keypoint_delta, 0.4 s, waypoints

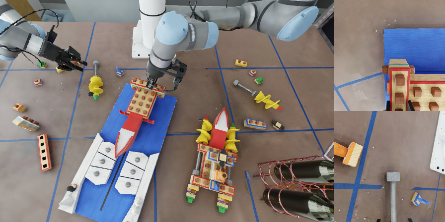R -401 631 535, 68 73 6, 70 -67 25, 44. L -43 563 388, -23 97 8, -30 1 -95, 31. Camera 705, 4 91 42, 100 -5 0

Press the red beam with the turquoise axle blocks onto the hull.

R500500500497503499503497501 L500500500496500486504500513
